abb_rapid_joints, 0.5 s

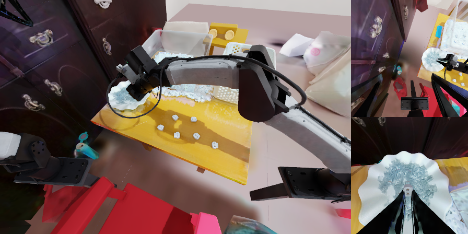R joints 62 159 141 -23 -1 -2, 326 219 36, 34 67 -66, 90 -44 2, 15. L joints 12 77 99 -83 5 11, 280 445 318, 50 2 -87, 0 -100 -2, 98. Camera -83 0 424, 59 6 -81, 5 -100 -3
T_ROB_R: MoveAbsJ [62.1,159.5,140.8,-22.9,-0.7,-1.7], vmax, fine, tool0;
T_ROB_R: g_MoveTo 14.9;
T_ROB_L: MoveAbsJ [12.4,77.1,99.1,-82.7,5.1,10.8], vmax, fine, tool0;
T_ROB_L: g_MoveTo 98.2;

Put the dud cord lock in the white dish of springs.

T_ROB_R: MoveAbsJ [62.1,159.4,140.8,-20.3,0.1,-1.2], vmax, fine, tool0;
T_ROB_R: g_MoveTo 9.8;
